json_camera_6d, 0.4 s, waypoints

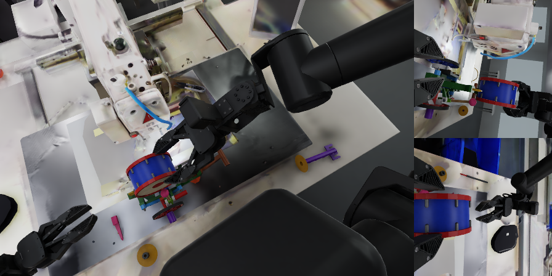R -103 63 515, -74 57 36, -48 -82 32, 62. L -307 197 589, 76 -57 33, 65 63 -42, 29. Camera 757, 0 -39 -92
{"right": {"position": [-0.103, 0.063, 0.515], "rotation": [-0.480, -0.064, -0.875, -0.478, -0.817, 0.322], "gripper": 0.062}, "left": {"position": [-0.307, 0.197, 0.589], "rotation": [-0.032, -0.534, -0.845, 0.653, 0.629, -0.422], "gripper": 0.029}}

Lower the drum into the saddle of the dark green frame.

{"right": {"position": [-0.104, 0.070, 0.531], "rotation": [-0.485, -0.074, -0.871, -0.468, -0.820, 0.330], "gripper": 0.021}, "left": {"position": [-0.308, 0.197, 0.589], "rotation": [-0.032, -0.534, -0.845, 0.653, 0.629, -0.422], "gripper": 0.029}}
